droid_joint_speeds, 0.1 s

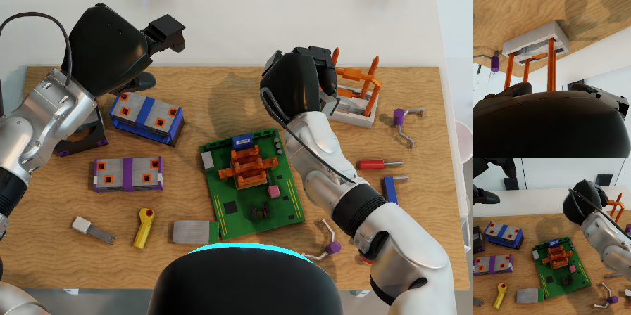R joints -50 -17 61 36 -91 24 11, 436 -69 113, 54 -45 -71, 63 78 -1, 43, tips -31 57 136, -31 107 128, -56 40 57. L joints -42 62 -40 8 21 -14 12, 379 129 224, 41 -39 -82, 56 -60 57, 41, tips 4 58 133, 6 108 136, 43 42 57. Camera 0 0 859, 38 4 -92, 9 -100 -1

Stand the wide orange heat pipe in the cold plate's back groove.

[-0.02, 0.10, -0.04, 0.32, 0.04, -0.02, -0.23, 0.48, 0.000, 0.000, 0.000, 0.000, 0.000, 0.000, 0.000, 0.000, 0.000, 0.00, 0.00, 0.00, 0.00, 0.00, 0.00, 0.00, 0.51, 0.000, 0.000, 0.000, 0.000, 0.000, 0.000, 0.000, 0.000, 0.000]
